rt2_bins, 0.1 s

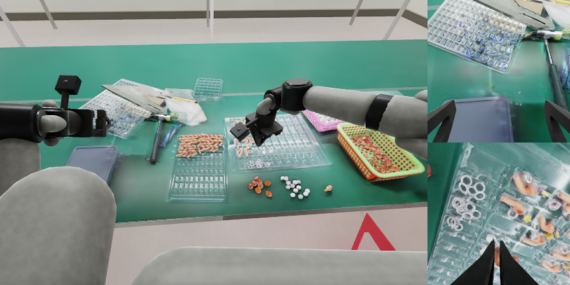R 539 -89 53, -2 -1 -100, 85 52 -2, 5. L 500 397 162, 75 1 -66, 0 -100 -1, 89. Base. Camera 67 57 556, 68 0 -73, 2 -100 1

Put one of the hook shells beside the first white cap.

0 129 114 128 127 127 127 252 128 128 128 128 128 128 3 128 128 128
